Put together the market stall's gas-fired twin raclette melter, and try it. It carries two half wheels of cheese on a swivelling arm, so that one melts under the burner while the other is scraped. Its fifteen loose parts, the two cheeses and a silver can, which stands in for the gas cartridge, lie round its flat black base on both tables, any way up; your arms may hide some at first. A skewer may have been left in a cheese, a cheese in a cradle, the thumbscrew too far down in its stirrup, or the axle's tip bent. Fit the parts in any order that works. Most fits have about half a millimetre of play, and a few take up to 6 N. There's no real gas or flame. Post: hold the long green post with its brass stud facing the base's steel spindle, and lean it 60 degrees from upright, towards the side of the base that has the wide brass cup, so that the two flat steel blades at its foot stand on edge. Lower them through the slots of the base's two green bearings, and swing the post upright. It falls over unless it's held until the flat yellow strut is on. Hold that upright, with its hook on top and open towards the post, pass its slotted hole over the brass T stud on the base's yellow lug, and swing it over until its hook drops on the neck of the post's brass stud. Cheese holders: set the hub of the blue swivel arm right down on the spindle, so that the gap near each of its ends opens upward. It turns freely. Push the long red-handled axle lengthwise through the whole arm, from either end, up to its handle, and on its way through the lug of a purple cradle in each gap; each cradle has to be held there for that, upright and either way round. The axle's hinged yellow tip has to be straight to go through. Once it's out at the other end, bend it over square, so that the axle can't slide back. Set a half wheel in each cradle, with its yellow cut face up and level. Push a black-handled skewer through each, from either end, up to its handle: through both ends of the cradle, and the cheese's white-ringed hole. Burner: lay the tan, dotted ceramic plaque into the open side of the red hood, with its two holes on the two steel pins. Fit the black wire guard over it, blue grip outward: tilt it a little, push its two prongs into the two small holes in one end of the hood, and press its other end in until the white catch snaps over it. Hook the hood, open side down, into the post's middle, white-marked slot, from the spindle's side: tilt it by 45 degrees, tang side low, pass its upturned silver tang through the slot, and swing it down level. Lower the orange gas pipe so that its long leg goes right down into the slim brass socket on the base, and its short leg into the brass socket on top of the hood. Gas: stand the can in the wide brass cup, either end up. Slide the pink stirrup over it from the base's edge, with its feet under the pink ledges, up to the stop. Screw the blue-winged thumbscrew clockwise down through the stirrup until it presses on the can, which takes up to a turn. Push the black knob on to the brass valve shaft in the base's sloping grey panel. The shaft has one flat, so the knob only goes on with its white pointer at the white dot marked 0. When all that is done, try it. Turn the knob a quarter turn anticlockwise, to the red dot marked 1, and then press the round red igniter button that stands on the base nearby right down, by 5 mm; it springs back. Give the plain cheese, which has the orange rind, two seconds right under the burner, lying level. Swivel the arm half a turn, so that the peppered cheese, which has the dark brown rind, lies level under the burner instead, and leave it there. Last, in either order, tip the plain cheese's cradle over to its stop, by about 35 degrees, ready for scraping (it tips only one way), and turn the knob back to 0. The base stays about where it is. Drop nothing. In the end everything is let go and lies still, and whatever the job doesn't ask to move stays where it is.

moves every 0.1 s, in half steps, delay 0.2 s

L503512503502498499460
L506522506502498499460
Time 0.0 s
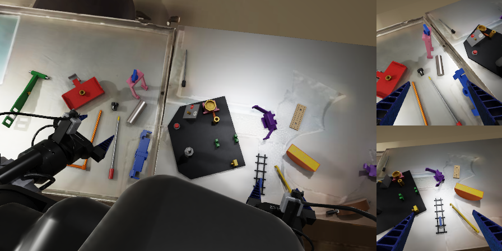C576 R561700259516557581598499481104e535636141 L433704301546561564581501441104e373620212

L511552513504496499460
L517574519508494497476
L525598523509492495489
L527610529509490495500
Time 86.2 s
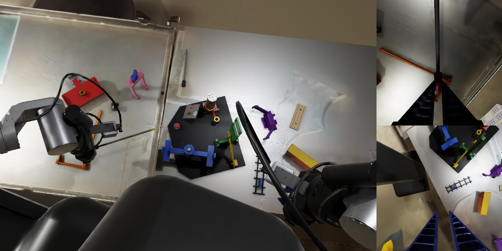C576 R556677251474596508553507584022e607600195 L420727289501600500527500404014e375621262

R552526503515516506500 L494468525501542502490
R558542510515520507500 L505492513503526501490
R561560513518522511500 L516512505502514499490
R552560510514520510500 L520518497497508499490
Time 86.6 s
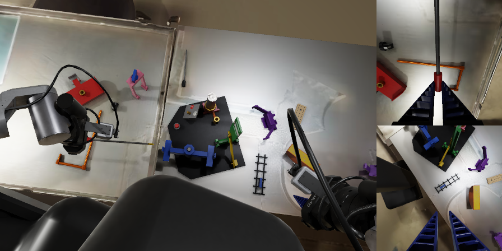C576 R567681254472593524563499577022e604581184 L418720294500600500493500400014e374614266

R542552507509516507500 L511516502
R524532509508508504500 L503508503
R516522505505506502500
R506510511499512503500 L497500503
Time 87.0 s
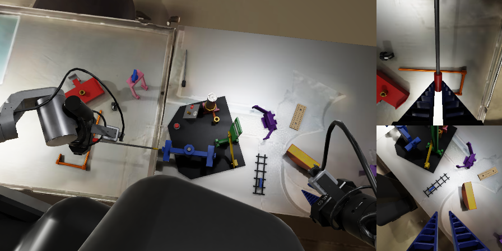C576 R576692256469588537572496569022e604583183 L421723293501600500488500401014e376618267

R500506513491518503500 L497500503
R490502531485532505500e506578498 L497502503
R488506540477546508500 L498500505
R484506552480550509500 L498500505
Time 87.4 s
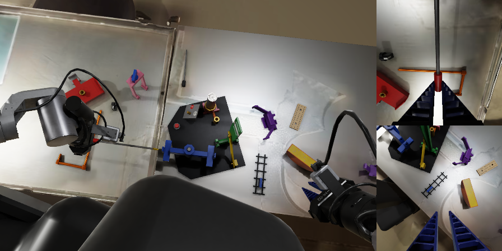C576 R577695258472589536581501559022e605591182 L421723293501600500487500401014e376618267

R486512551479552507500 L497500503
R485516548479552505500 L497502503
R485518549480554505500
R485524548482554504500
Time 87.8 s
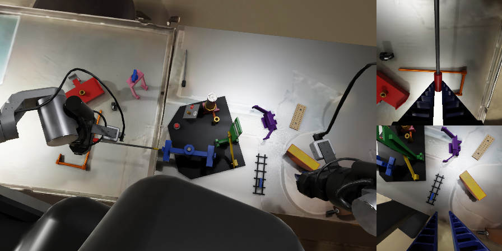C576 R574697267480593529597514522022e605611189 L421723293500600500488500401014e376618267

R484528546482554502500
R483532544482556502500
R486534545484556501500
R486538545485556499500
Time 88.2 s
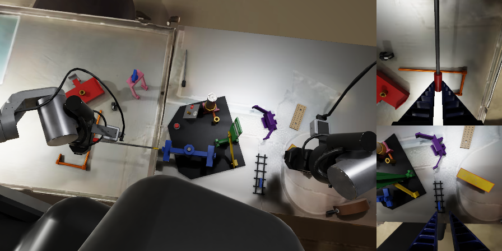C576 R571703276489597522596517477022e601624204 L421723294500600500488500401014e376618267

R486542545487558498500
R485546543489558498500
R487548541488558496500
R487552541489556493500e440540559
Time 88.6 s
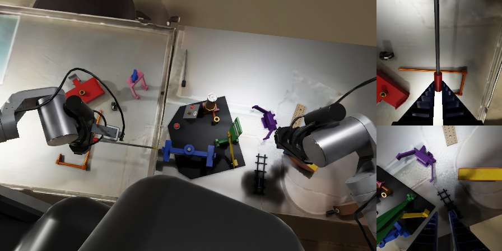C576 R568711285497599515576512436022e593634218 L421724294500600500488500401014e376618267

R487554541489554493500e435536556
R486546532492546496500
R493538528496538495500
R496526518496526495500
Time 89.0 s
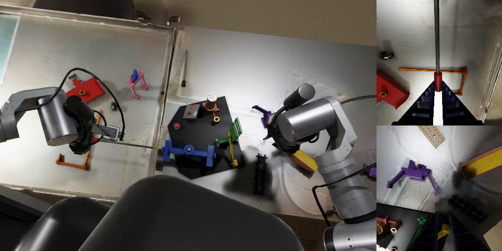C576 R564721293506600507544504410022e581641230 L421724294500600500488500401014e376618267

R498518511497514497500
R500508506499506498500
hold
hold
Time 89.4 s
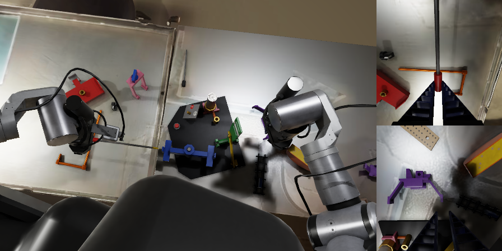C576 R564726297509600503528501404022e575643235 L421724294500600500488500401014e376618267

hold
R501510502
R501520502
R503530501
R503534501
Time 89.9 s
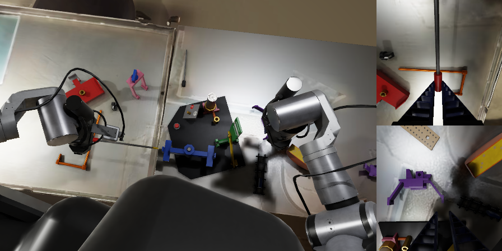C576 R564728297510599504528501404022e574643235 L421724294500600500488500401014e376618267

R504534499
R504532499
R504526499
R504520499
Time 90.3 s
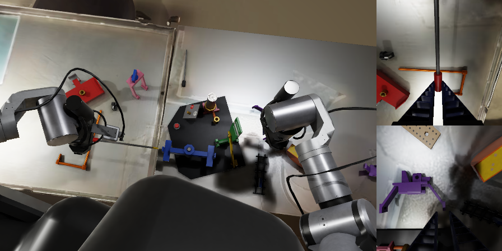C576 R564734298509599504528501404022e572644236 L421724294500600500488500401014e376618267

R502510499
hold
hold
hold
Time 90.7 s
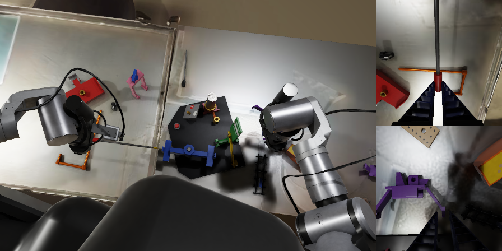C576 R564738297510599503527501404022e571645236 L421724294500600500488500401014e376618267

R501500502500500500478
R501500502500500500478
R500500500500500500492
R500500500500500500495
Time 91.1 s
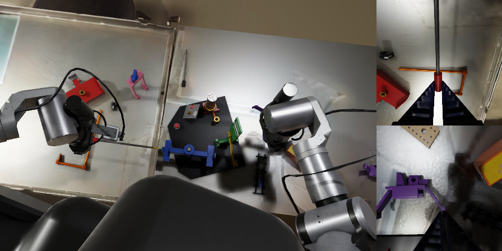C576 R564738297510599503527500404007e571645237 L421724294500600500488500401014e376618267

R500500500500500500495
R500500500500500500495
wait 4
R500488500
R500474500
R504464486501500504495
R503460472503500508495
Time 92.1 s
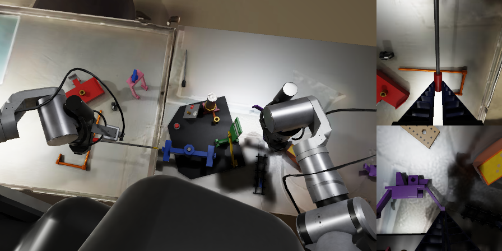C576 R564736297510599503528500404006e572645235 L421724294500600500488500401014e376618267

R506462439505500513495
R503464416507500521495
R500456396505502526495
R492446391506502530495
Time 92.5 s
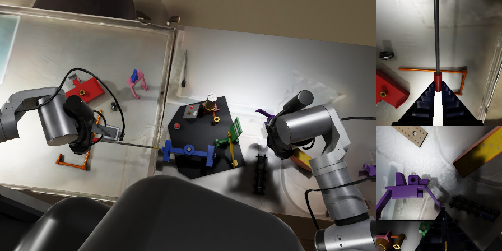C576 R565729291504600505528504404006e579644228 L421724294500600500488500401014e376618267

R480438393505504534495
R465432398505506539495e521480376
R444428418505506540495e505486397
R429428429502508542495
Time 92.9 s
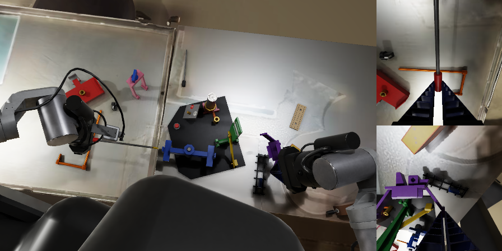C576 R561716266478597509522514404006e591641199 L421724294500600500488500401014e376618267

R409436457497510541495
R397444476495510540495
R383454498496510537495
R381464511493510536495
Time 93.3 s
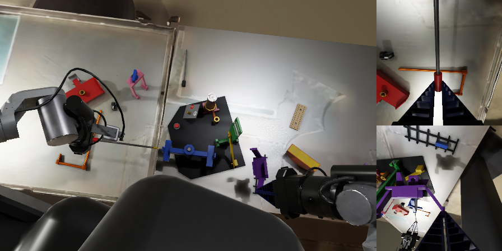C576 R543702253449585511511519402006e590640184 L421724294500600500488500401014e376618267

R375476524493508534495
R379486535491508530495
R379494542491508529495
R381500547490508525495
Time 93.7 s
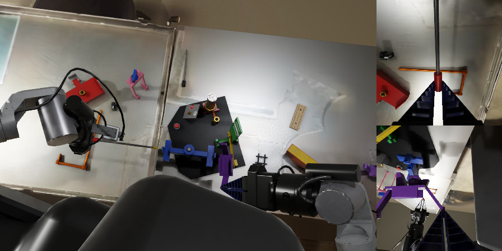C576 R518695257430570512498515401006e582649186 L421724294500600500488500401014e376618267

R387506547491508522495
R392510550490506520495
R411514543491506518495
R426516538494504513495e445522536
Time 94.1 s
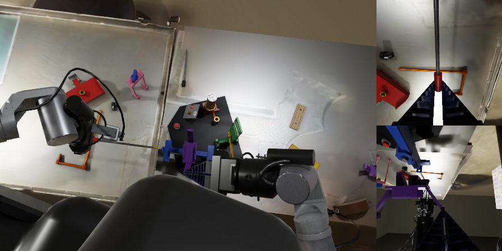C576 R496695266420558512491508401006e571658195 L421724294500600500488500401014e376618267

R453530523494502508495
R471536514498502505495
R489536506
R496524501
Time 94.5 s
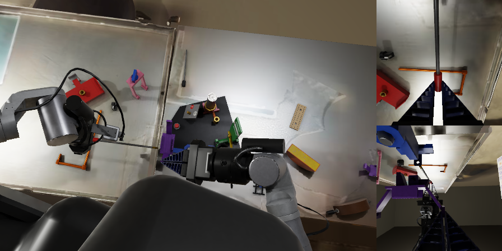C576 R479700274414550512487502401006e560663203 L421724294500600500488500401014e376618267

R501512502e508496506
Re510496505
hold
hold
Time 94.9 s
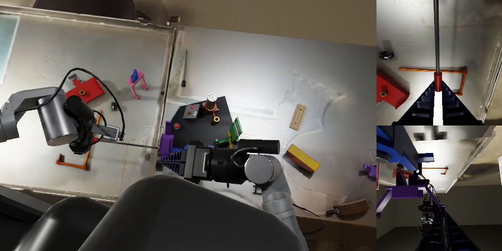C576 R478704274414550512487502401006e559663204 L421724294500600500488500401014e376618267

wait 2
R500504500 L502498499
R500508500 L506498498
R500506500498500501495 L508498499
R499506498 L510498499
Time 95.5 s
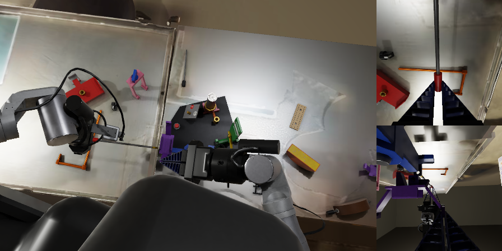C576 R478705274414550512487501401006e559663204 L421724294500600500488500401014e376618267

R499508498 L508496497
R499508498e510496505 L509496497
R498508501e512496504 L508498497
R500510500 L508498497
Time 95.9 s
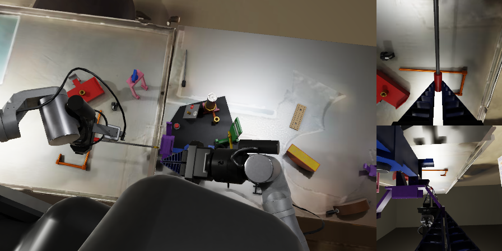C576 R478706274414550512486500401006e559663204 L422723294500600500488500401014e376619267

R499510498 L506498498
R500510500 L506498498
R498508501 L505498496
R498506501 L503498497
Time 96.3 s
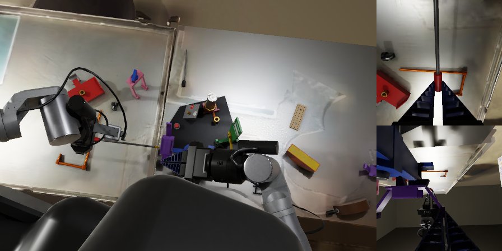C576 R478708274414550512487500401006e560662205 L422723294500600500488500401014e376619267

R500506500 L503500497
hold
Re510496503
Re510496503
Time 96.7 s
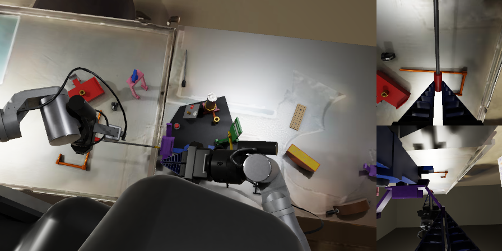C576 R478709274414550512487500401006e560662205 L422723294500600500488500401014e376619267

hold
hold
hold
hold
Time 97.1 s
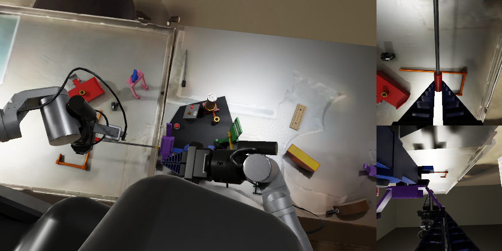C576 R478709274414550512487501401006e561662206 L423723294500600500488500401014e376619267

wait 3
L503500501501500502490
L504500501
L506500500
L504500501
L504498501
L504498501
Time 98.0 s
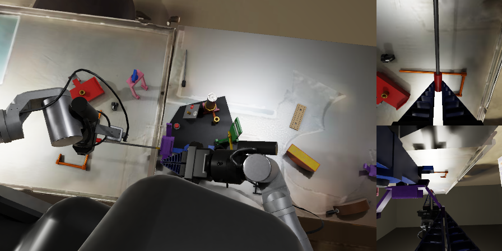C576 R478709274414550512487500401006e561662206 L424723293499600500488500401014e377620267

L507498502
L507500502
L505500502
L504500501
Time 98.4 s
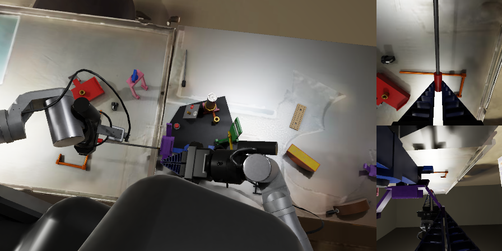C576 R478709274414550512487500401006e561662206 L425723293499600500488500401014e377621267

L504498501
L506498500
L507500502
L507500502
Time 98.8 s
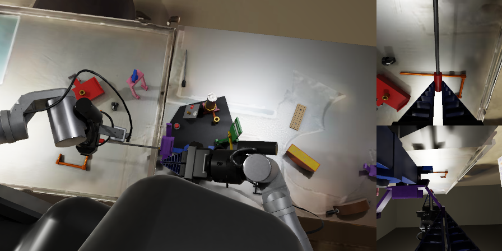C576 R478709274414550512487500401006e561662206 L426723293499600500488500401014e378622268

L504498501
L504498501
L509500501
L507500502
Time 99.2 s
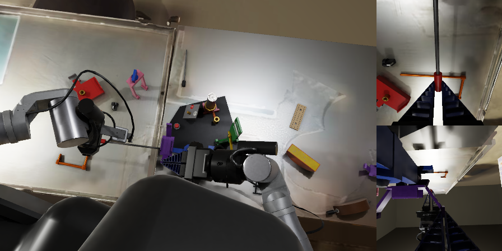C576 R478709274414550512487500401006e561662206 L427723293499600500488500401014e378623268

L505498502
L505498502
L507500502
L507500502
